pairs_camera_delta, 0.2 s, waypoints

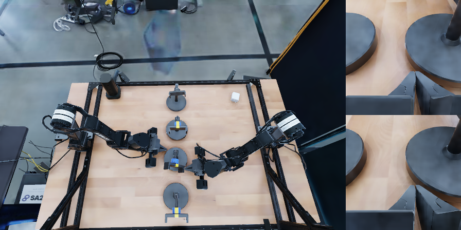R 69 257 882, -82 25 52, 0 -91 42, 0. L -43 172 921, 82 24 52, 0 91 -42, 0. Camera 923, 0 -42 -91

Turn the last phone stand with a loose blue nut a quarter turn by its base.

R: position x=-6 y=-12 z=+4 rotation rx=+0.0 ry=-0.1 rz=-0.1 grip=+1 | L: position x=+5 y=+9 z=-7 rotation rx=+0.3 ry=-0.1 rz=-0.5
